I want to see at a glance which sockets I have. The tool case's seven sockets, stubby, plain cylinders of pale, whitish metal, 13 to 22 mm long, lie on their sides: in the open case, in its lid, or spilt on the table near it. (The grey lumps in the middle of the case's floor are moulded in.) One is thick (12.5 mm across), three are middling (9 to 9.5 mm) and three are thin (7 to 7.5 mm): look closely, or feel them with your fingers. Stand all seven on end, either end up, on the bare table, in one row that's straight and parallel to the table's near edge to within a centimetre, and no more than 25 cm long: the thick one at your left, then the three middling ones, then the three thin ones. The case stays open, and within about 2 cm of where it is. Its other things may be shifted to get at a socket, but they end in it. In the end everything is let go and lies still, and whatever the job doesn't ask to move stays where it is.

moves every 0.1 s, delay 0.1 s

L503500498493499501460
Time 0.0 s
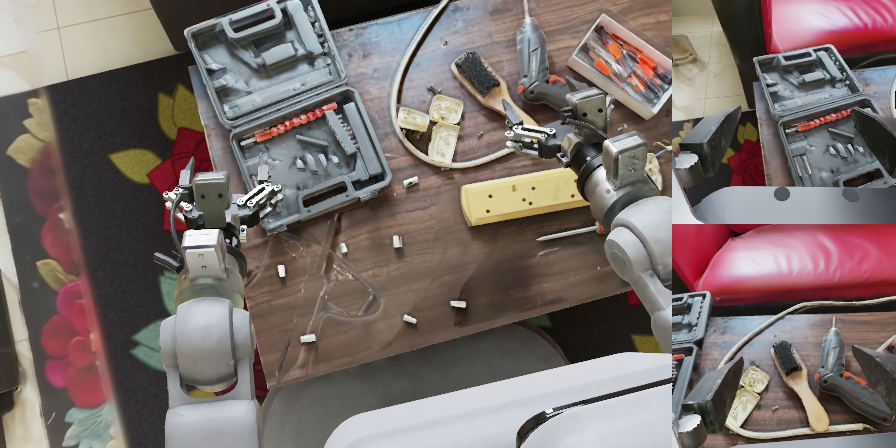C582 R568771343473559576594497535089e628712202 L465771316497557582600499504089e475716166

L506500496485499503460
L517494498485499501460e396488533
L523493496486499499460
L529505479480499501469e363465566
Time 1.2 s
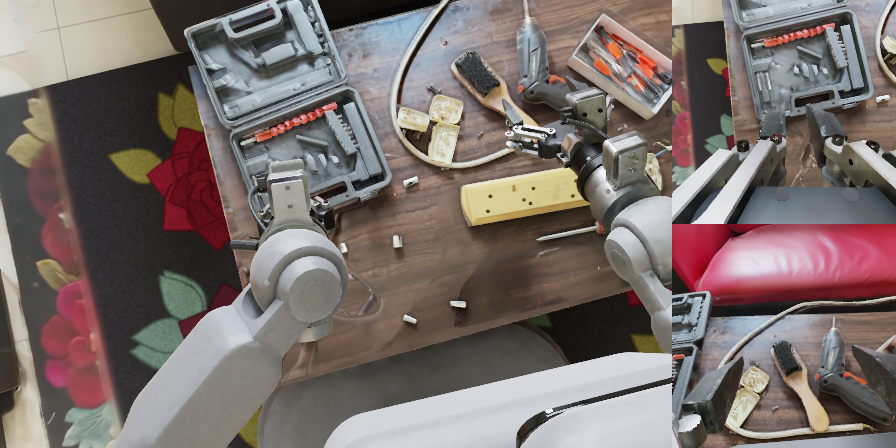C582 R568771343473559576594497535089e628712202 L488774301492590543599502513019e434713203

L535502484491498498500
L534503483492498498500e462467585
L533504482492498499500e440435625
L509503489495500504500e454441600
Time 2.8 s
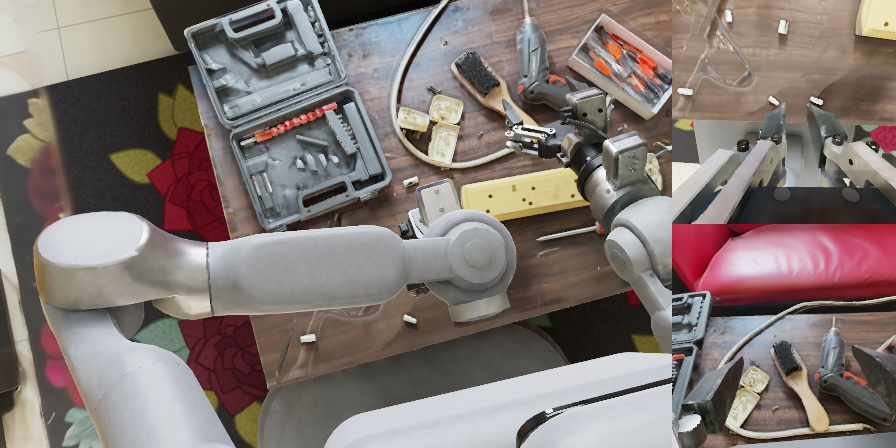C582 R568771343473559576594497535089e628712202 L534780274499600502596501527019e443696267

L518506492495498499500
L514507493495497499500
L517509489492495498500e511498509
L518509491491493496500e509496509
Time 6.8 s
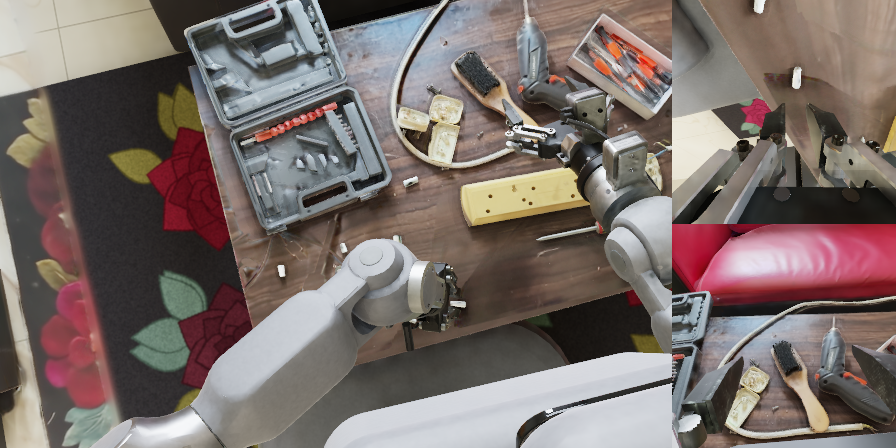C582 R568771343473559576594497535089e628712202 L547806268540591494514500599019e446721213

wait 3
L501502501
L502505502500499499500
L502507503500498499500
L500509500e509504491
L500508499e510504491
L500507498
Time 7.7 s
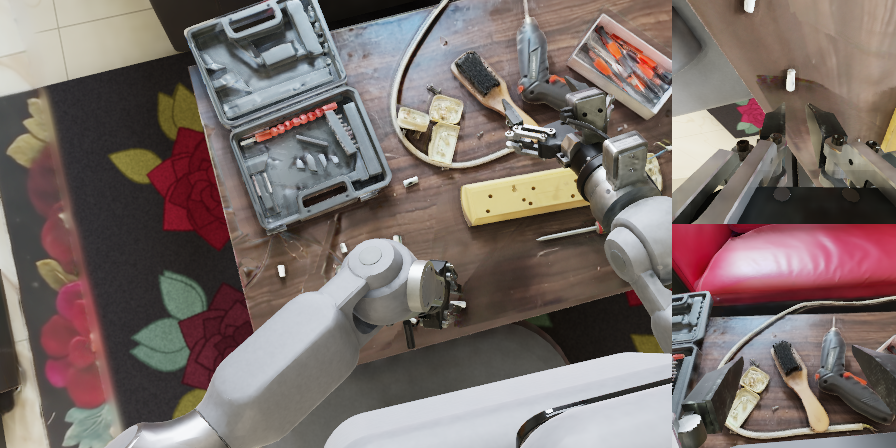C582 R568771343473559576594497535089e628712202 L547808269541591496512499599019e448722211

L499507499
L500508500
L499508500
L500508500e507503494
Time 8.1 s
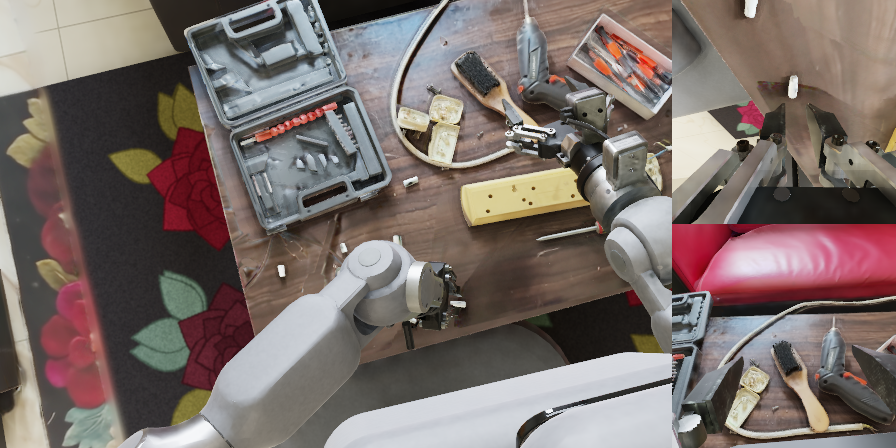C582 R568771343473559576594497535089e628712202 L547810269541591495512500599019e450722210

L500508500e508503493
L500507498
L499507499
L499508500
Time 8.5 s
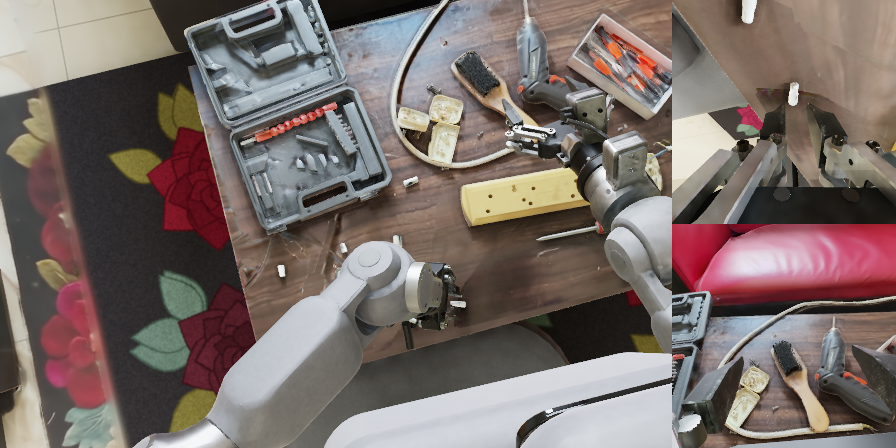C582 R568771343473559576594497535089e628712202 L547813269541591495512500599019e452723208

L500507500
L499506499
L500505499
L500504499e505502496
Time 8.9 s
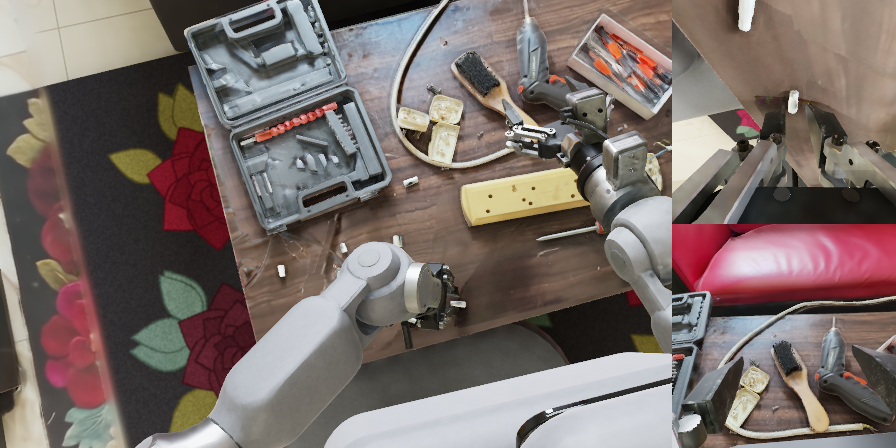C582 R568771343473559576594497535089e628712202 L547815269541591496512500599019e453724208

L500504500e506502496
L500503499
L499504499
L500503499
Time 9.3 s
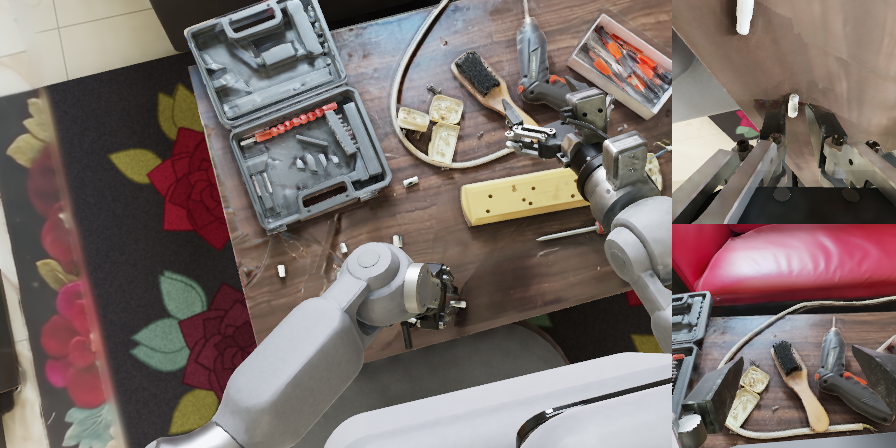C582 R568771343473559576594497535089e628712202 L547816268541591495512500599019e454724207

hold
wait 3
L500501500
L500502500
hold
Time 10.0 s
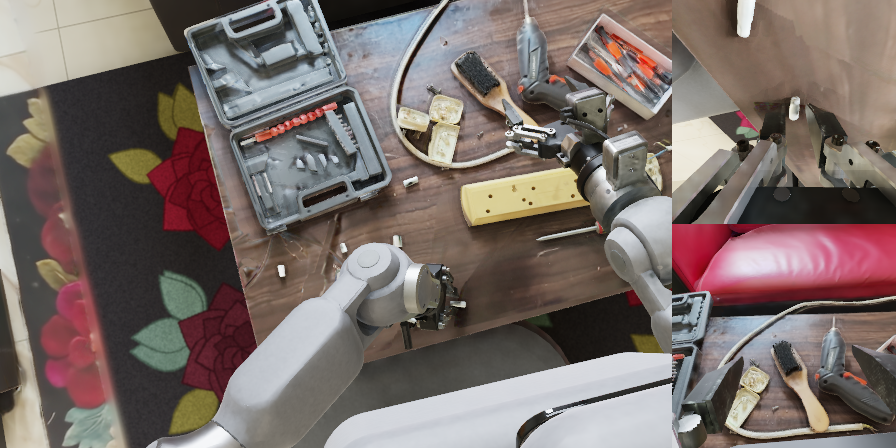C582 R568771343473559576594497535089e628712202 L547817268541591495512500599018e454724207

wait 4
L500501500
hold
L500501500
L500501500
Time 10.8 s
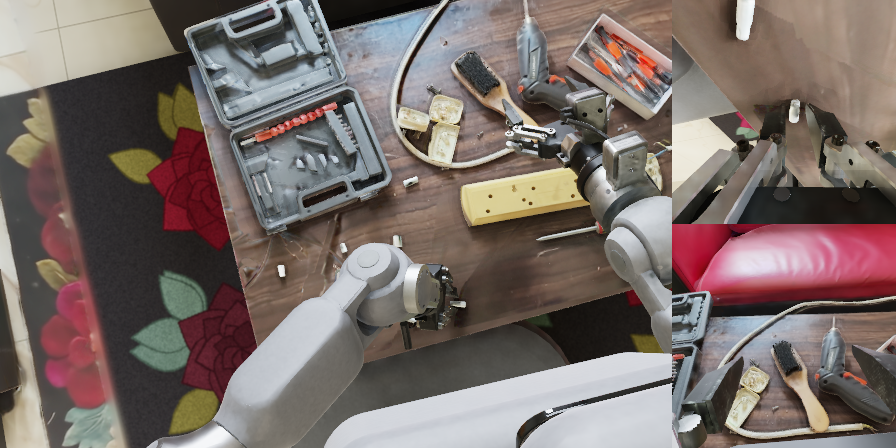C582 R568771343473559576594497535089e628712202 L547817268541591495512500599018e454724207

L500502500
hold
L500500500
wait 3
L501500499500500500492
L501501499500500501492
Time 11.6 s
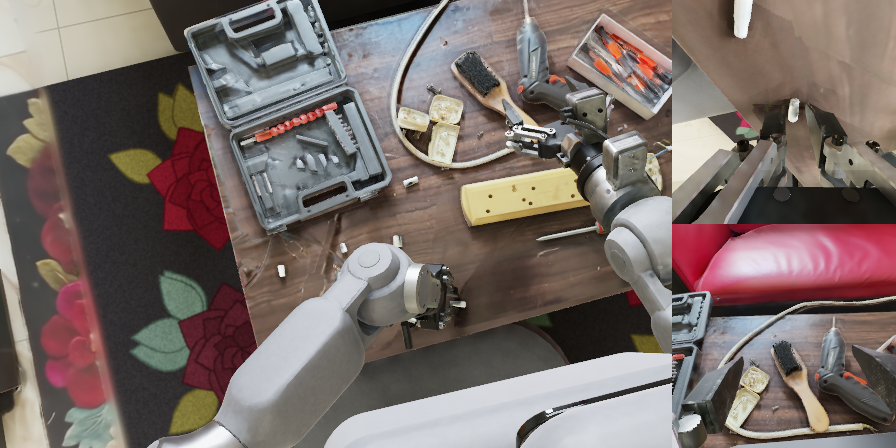C582 R568771343473559576594497535089e628712202 L547817269541591495512500599017e454724207

L501501499500500501485
L502500498500500500489
L501500498500500500495
L501500498500500500495
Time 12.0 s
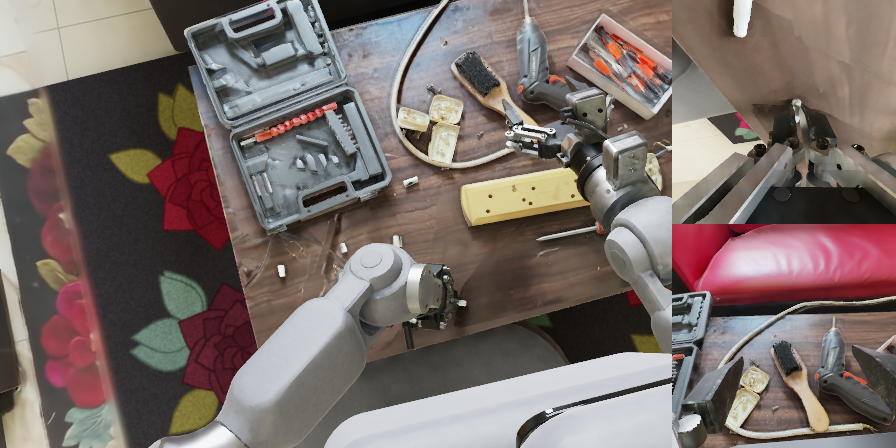C582 R568771343473559576594497535089e628712202 L548818269541591496511500599007e455724207

L500500499500500500495
L500495500
L500490500
L500484500503503500495
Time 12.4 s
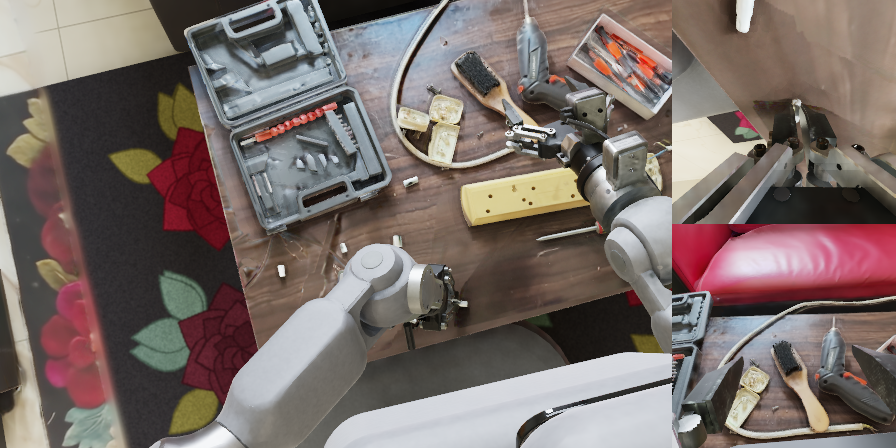C582 R568771343473559576594497535089e628712202 L548816268541591496511500599007e454724207

L499481500507506501495
L499474501512509502495
L500469502515511503495
L501475502516512503495e488494490
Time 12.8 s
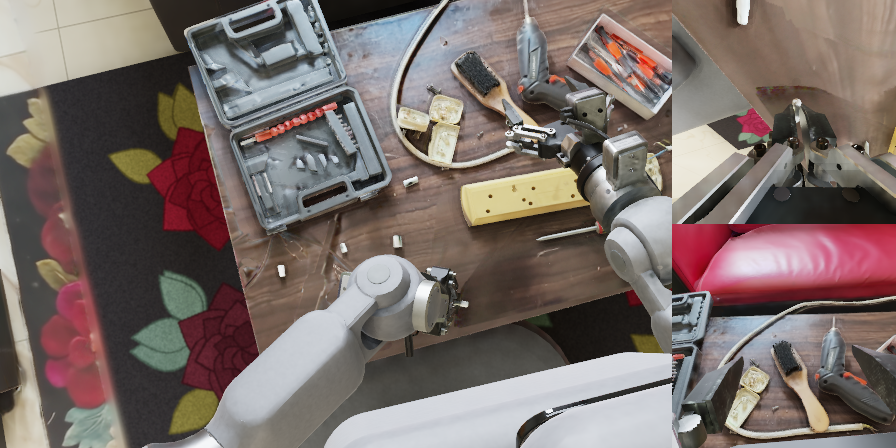C582 R568771343473559576594497535089e628712202 L547809268538592503520489597007e450722206

L501484502517512502495e490494488
L499494499516511503495
L497499498515511504495
L498499500515512504495
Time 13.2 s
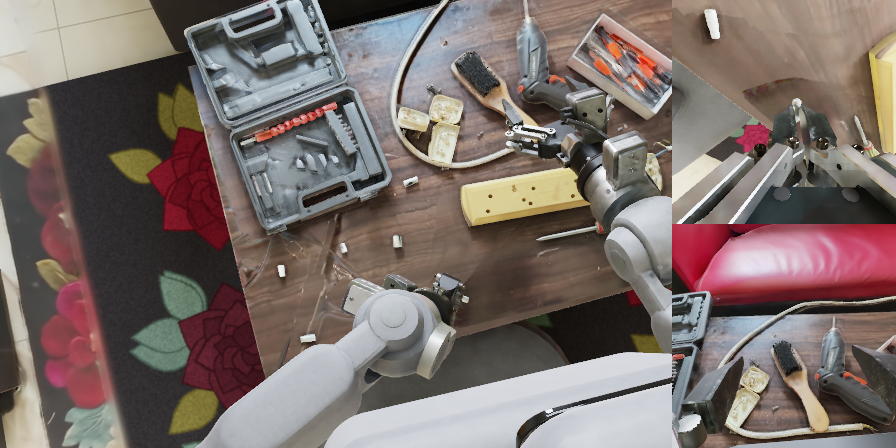C582 R568771343473559576594497535089e628712202 L546804270535592520537467587007e445720202

L496500500515512504495
L496500501515511504495
L495500503515510505495
L495500503515511505495
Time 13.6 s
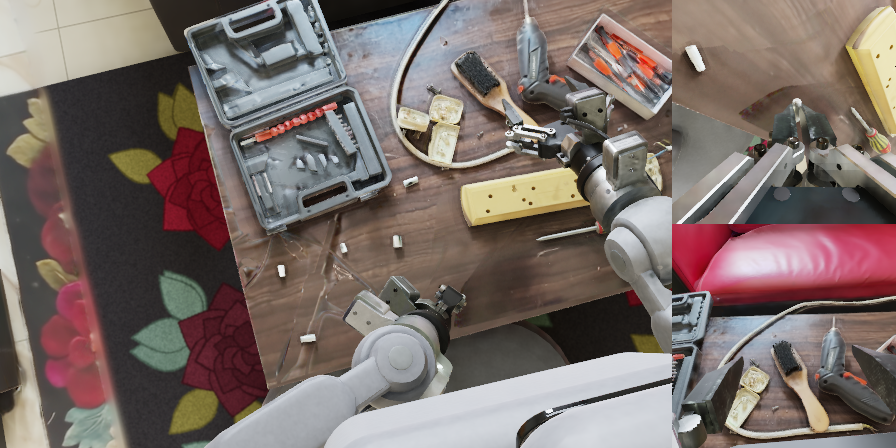C582 R568771343473559576594497535089e628712202 L545803272534588534552452571007e440717201

L494501503515511505495e492494493
L492502503515510506495e493495493
L493503501514509506495
L493503502514510507495
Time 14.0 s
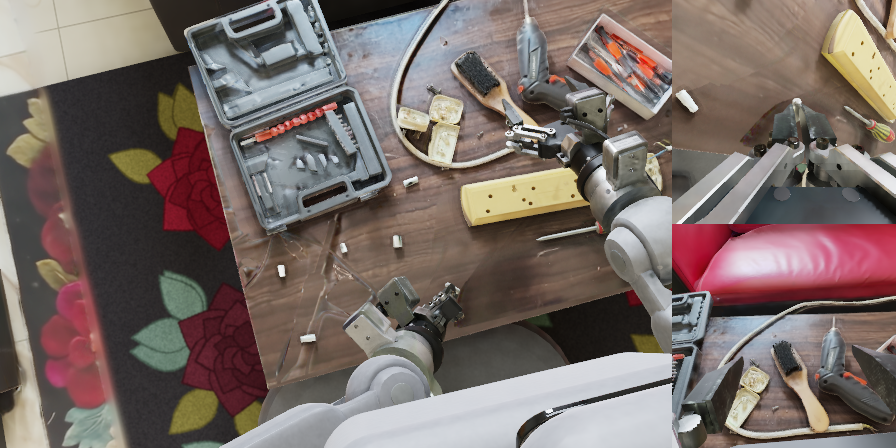C582 R568771343473559576594497535089e628712202 L543803274534580549565443550007e437715200

L492504503514510507495
L491503505514510507495
L490503504513510508495
L491503505513510508495
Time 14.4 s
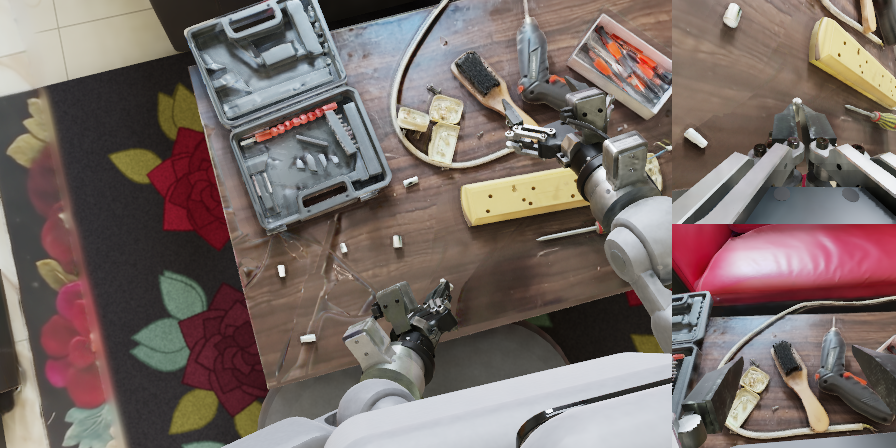C582 R568771343473559576594497535089e628712202 L541803276534572560576441527007e435713200

L492503506513510508495
L491503505513509508495e497498498
L491503505513509508495e497498498
L490504504512509509495
